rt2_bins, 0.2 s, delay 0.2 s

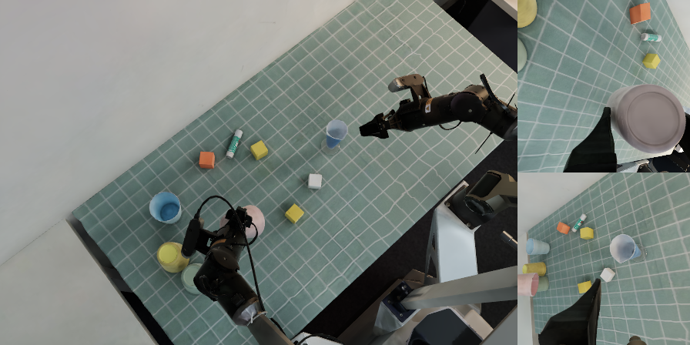R 279 -197 199, 46 37 -80, -16 -86 -49, 100. L 314 205 181, 32 -44 -84, 40 -74 54, 63. Camera 150 282 1161, 22 -19 -96, -65 -76 0

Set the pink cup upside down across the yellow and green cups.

0 124 111 129 101 120 135 0 127 149 132 154 120 120 199
